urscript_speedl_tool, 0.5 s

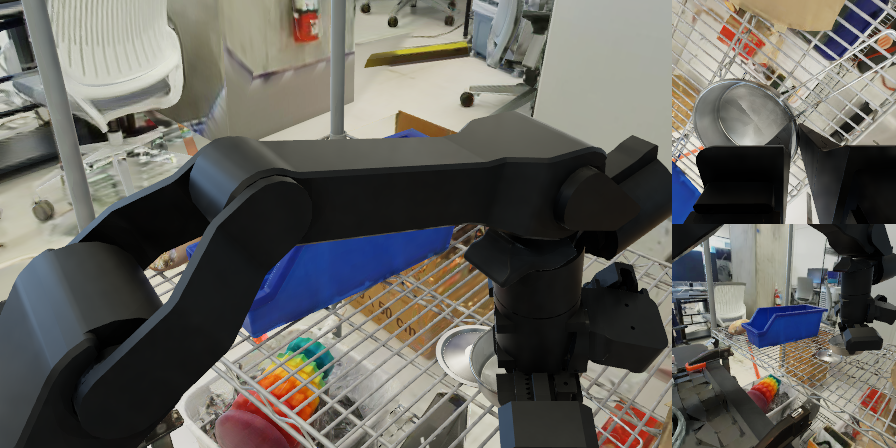R 163 410 371, 19 97 17, -11 19 -97, 4. Camera 509, 0 54 84, 100 0 0

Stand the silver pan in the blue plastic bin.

speedl(in_tool([-0.032, -0.024, -0.150, -0.07, 0.21, -0.63]), a=5)
rq_move(255)
